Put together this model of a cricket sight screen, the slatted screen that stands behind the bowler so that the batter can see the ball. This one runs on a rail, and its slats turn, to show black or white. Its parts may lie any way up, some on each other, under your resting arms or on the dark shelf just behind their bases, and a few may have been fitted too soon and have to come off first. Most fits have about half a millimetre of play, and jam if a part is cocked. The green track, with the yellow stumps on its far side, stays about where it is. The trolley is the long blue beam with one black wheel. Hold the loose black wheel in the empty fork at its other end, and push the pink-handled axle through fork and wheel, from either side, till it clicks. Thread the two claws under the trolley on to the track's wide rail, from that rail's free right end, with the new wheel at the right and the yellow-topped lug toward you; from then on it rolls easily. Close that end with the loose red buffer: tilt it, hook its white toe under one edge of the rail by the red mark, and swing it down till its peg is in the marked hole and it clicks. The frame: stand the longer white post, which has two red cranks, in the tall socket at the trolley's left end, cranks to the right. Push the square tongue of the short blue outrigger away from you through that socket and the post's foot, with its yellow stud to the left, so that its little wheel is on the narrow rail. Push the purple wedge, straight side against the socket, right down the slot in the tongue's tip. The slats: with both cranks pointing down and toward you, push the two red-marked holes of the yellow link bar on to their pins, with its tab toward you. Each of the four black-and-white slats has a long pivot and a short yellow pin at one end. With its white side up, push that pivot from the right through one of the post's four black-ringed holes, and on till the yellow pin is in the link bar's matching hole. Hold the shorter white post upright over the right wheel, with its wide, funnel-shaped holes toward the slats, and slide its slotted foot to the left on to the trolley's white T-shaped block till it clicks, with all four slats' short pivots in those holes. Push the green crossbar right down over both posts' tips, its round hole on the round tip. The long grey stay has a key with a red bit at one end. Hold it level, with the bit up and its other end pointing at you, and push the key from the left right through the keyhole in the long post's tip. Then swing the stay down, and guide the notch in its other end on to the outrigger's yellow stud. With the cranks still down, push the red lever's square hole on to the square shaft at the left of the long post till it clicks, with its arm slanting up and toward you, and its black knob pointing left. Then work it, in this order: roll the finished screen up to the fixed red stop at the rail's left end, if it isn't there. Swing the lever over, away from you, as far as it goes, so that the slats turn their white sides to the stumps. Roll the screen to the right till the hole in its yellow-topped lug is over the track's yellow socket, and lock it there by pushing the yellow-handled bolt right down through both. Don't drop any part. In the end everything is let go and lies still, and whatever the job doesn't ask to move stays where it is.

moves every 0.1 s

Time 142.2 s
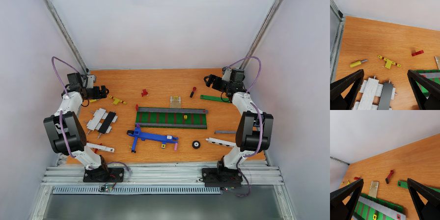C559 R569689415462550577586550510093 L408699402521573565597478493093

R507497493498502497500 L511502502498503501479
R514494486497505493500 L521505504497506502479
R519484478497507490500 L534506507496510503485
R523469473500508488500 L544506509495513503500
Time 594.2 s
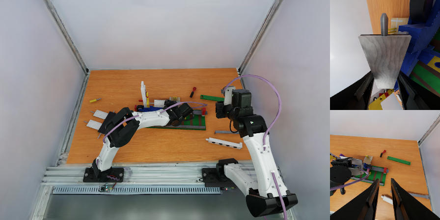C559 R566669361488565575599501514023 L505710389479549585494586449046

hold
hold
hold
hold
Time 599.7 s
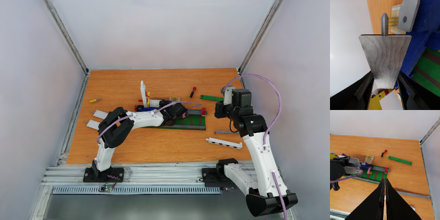C559 R565668361486565574599502516000 L498710389479549585493586449046

R460481516493480507500
R464484514494482506500
R463486512494481506500
R461485511494480506500
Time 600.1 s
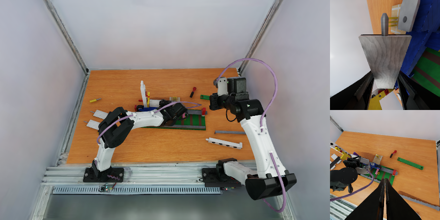C559 R555665368471570565595511531000 L498710389479549585493586449046

R462483511496481506500
R458486513495480507500
R457490512494480507500
R459489510495481507500
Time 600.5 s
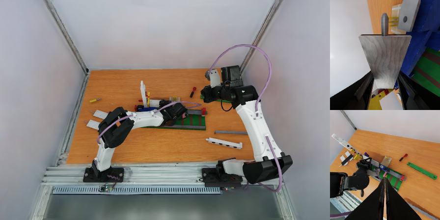C559 R546662373459571557589517543000 L498710389479549585494586449046

R457491512495480508500
R456494510494480509500
R458493509495481508500
R455496509494480509500
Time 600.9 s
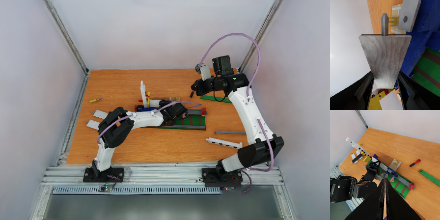C559 R535660379446571545580526555000 L498710389479549585494586449046

R453498508494480510500
R456498507495481510500
R454501507495481510500
R453503507495481511500
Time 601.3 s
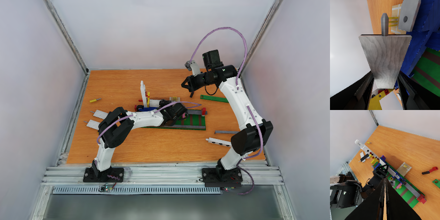C559 R522662384434568531567537564000 L498710389479549585494586449046

R453502507495481511500
R453507506496482511500
R453510506496482511500
R453512505497483512500
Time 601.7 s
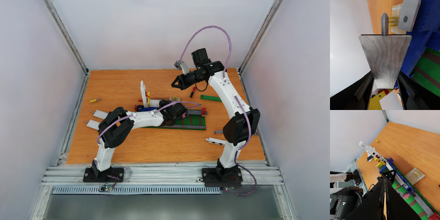C559 R510668388425565516555546570000 L498710389479549585494586449046

R453515505498484511500
R456519504499486511500
R458520502499487510500
R465522498499489509500
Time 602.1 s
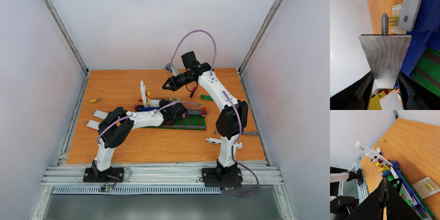C559 R499675390420560506544552574000 L498710389479549585494586449045

R472526494498491506500
R478527491497493505500
R483520492497495504500
R483515493497496504500
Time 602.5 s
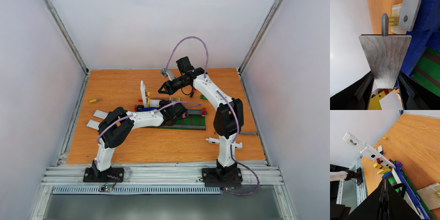C559 R494682389419558502540553575000 L498710389479549585494586449045

R482511494497497503500
R482511494497497503500
R484511493496497502500
R486511493496497501500
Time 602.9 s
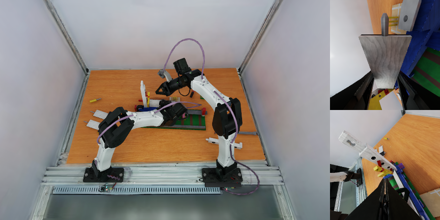C559 R490684389418557501538553576000 L498710389479549585494586449045

R487511493496497501500
R486510493496497501500
R485509493497498501500
R487509494497498501500
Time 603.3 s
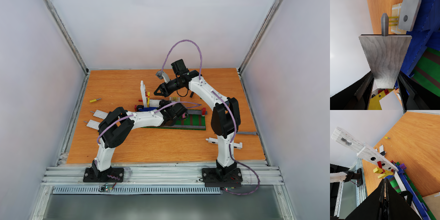C559 R488685389418557500537554575000 L498710389479549585494586449045

R490507495497498501500
R493508496497498500500
R495508496497499500500
R495507496497499500500
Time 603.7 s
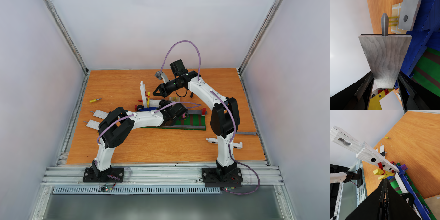C559 R487686388417557500537554575000 L498710389479549585493586449045

R495505495497499500500
R495505495497498500500
R496506495497498500500
R497505496
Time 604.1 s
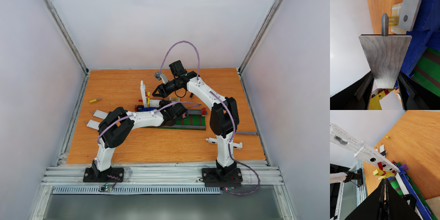C559 R486687388418557499537555575000 L498710389479549585493586449045

R499502497
R500498497
R500498497
R500498498
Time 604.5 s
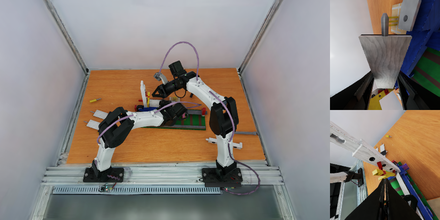C559 R486688387418557497536556574000 L498710389479549585493586449045

R500498499
hold
hold
R500498501
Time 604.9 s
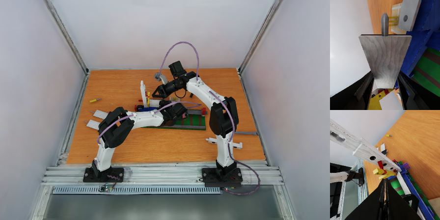C559 R486688387418557496536557574000 L498710389479549585493586449045

R500498501
R500498501
R497497502
R495497502502500501500
R493496501
R492497501
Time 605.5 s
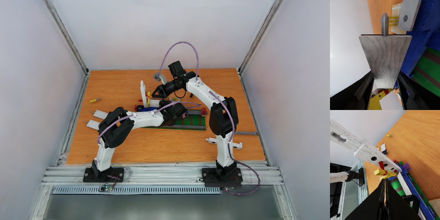C559 R485687386418556496535557574000 L498710389479549585493586449045

R492497502
R492497504503500501500
R493497505503501501500
R493497506504501500500
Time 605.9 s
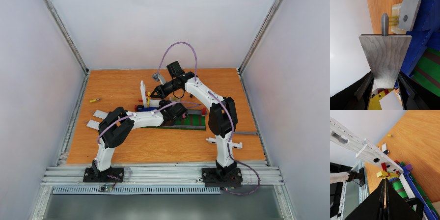C559 R483687386417556495535558574000 L498710389479549585493586449045

R494497506503501500500
R494498506504501500500
R495499506503501500500
R496500506503501500500
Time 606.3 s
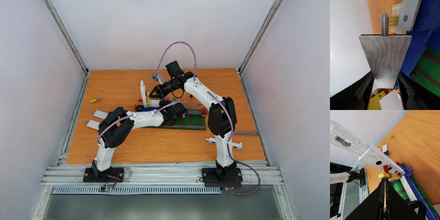C559 R482687386417556495534557574000 L498710389479549585493586449045

R496500506503501500500
R497500506503502500500
R497499506503502500500
R498498506504502500500
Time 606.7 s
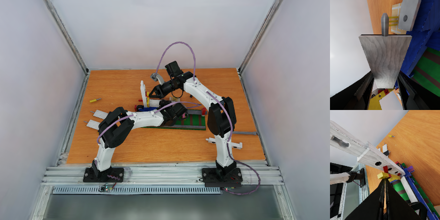C559 R481687386417556495534558574000 L498710389479549585493586449045

R498499506503501500500
R499499505503501499500
R500500504
R500500503
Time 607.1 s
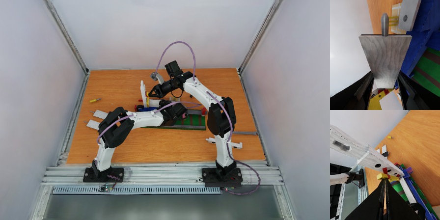C559 R481687387417556497535556575000 L498710389479549585493586449045

R500500502
hold
hold
hold
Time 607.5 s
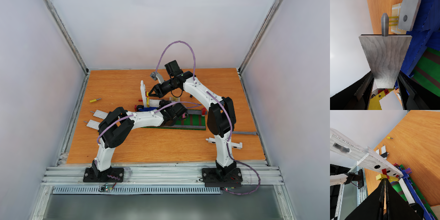C559 R481686387417556498535555575000 L498710389479549585493586449045

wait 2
R499501499 L500500499
L499500499
R498501499
R498501499
R498500499 L498500499
R497500499 L498500499
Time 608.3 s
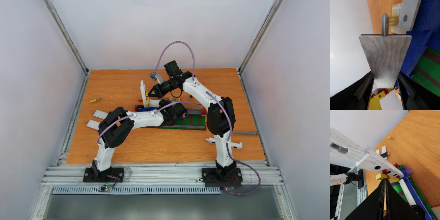C559 R480687387417556497535555576000 L498710389479549585493586449045

R498500499 L498500499
L498500499
L498500499
L498500499
L498500499
L498500498
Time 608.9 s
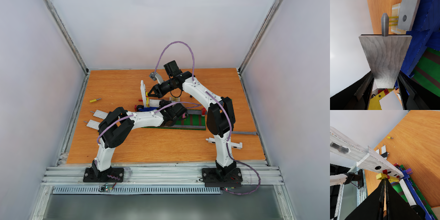C559 R480687387418556497535555576000 L498710389479548585493586450045

L498500498
L498500499
L498500499
hold
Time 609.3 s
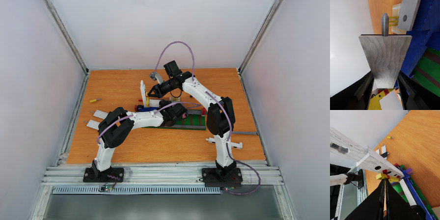C559 R480687387418556497535555575000 L498710389479548585493586450045

hold
hold
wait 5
L500500500499500501515
L500500500500500501515
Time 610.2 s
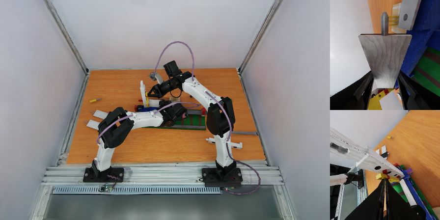C559 R480687387418556497535555575000 L496710389477547585492586450053

L501501501500500500513
L511502501500502496500
L517501490499503495500
L518499481498503495500
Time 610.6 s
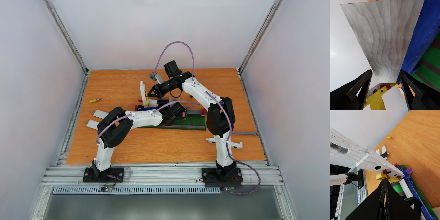C559 R480687387418556497535555575000 L492709389472546584488585449059

L521494474498503494500
L525490471499503491500
R510497499 L527493465498504489500
R519493499 L526497461497503488500
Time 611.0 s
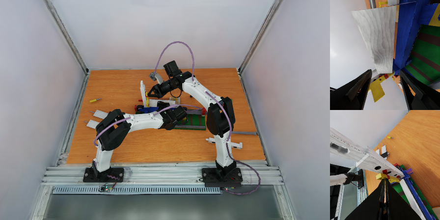C559 R480687387418557497535555575000 L493706381472547584487584448059

R524488500501499501500 L521505457495503488500
R526482501503499502500 L515512452492502490500
R527477501504498503500 L510518452490502491500
R523472498508497504500 L501522452487501494500
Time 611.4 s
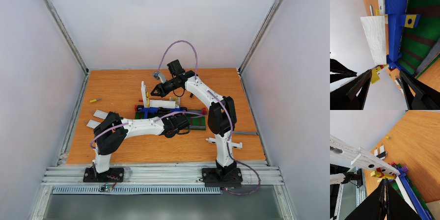C559 R485687389418557498536555576000 L494705369474550583488584446059

R519468495512496505500 L493524452485500495500
R516467493514495506500 L489523453484500496500
R516466493517495508500 L481521457482498498500
R515467494519494508500 L476518463481496499500
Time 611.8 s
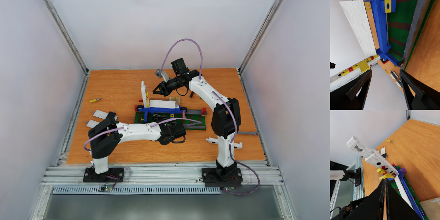C559 R487682388416554501531548582000 L486707359471556578487578439059

R516469495520495508500 L473518468480494499500
R516466496522495509500 L469516473479492500500
R516466494524494509500 L466516476478491501500
R515467495523495508500 L468515481479491501500
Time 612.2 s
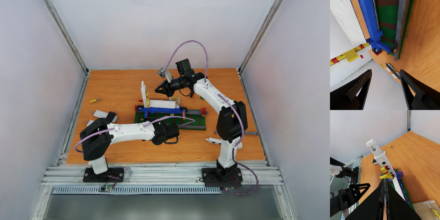C559 R490677388412548506526535590000 L475707354464564568488569429059

R516466494524495508500 L465514482478490501500
R517466493525495508500 L465513483477489500500
R516471493522495507500 L472513484478491499500
R517469492524495507500 L471512484477490498500
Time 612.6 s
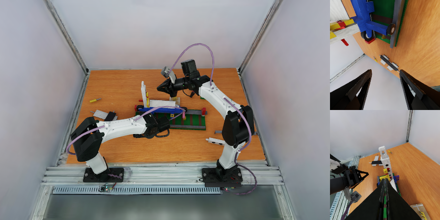C559 R493672386410542511521521595000 L462706353455570556495560420059

R517469491526495507500 L471512483475491497500
R516474490522496506500 L478513484477492497500
R518472489525496506500 L476511484476491495500
R519470488527496506500 L476510484475491493500
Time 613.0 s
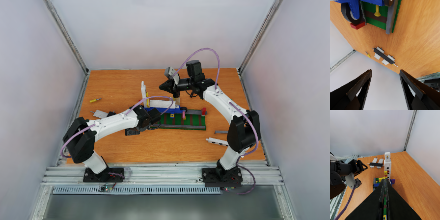C559 R496666384407534515516501599000 L449704352449577538505547412059

R517476490522497505500 L486511485479493492500
R517475488524497505500 L484508486479492489500
R518475487527496505500 L486508486478492486500
R521477482529496505500 L482507488477489482500
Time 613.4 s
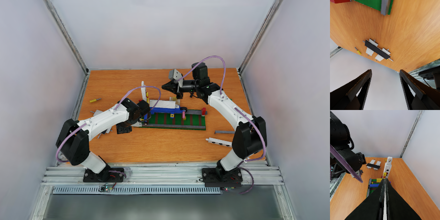C559 R500662381405527518514482597000 L438703350449584521518534407059

R522474481532497505500 L479504490478487479500
R522473479534497505500 L486501493483488475500
R521474478534497505500 L493499498487490472500
R521477478534498504500 L497497505492490470500
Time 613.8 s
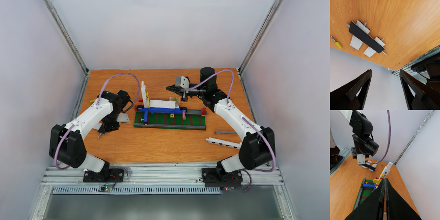C559 R504657376404518521512460591000 L425702348457590502536519409059

R521480478533499504500 L499496510496490468500
R521482477533499503500 L500495516501490468500
R521484477534500503500 L500494521505490468500
R521486476534500502500 L500492527510491470500
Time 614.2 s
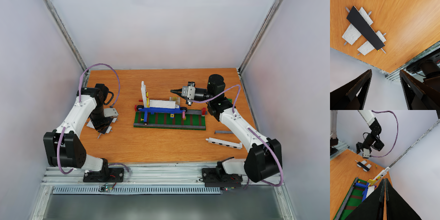C559 R509653369403508523513436576000 L416700348476597495554509417059

R520488475533501502500 L499492534514491471500
R519490475533501501500 L498492541518491473500
R519491475533502501500 L496491547522490474500
R519494475533502501500 L495491552525490476500
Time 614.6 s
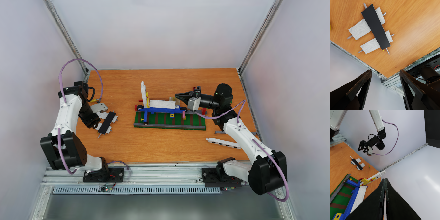C559 R514650360403497523514415551000 L406698351493600502570506429059

R519496475532503501500 L493491556527489478500
R518498474532503501500 L492493560529489480500
R517499474532504500500 L491493564531489481500
R517502474531504500500 L492499567532488481500
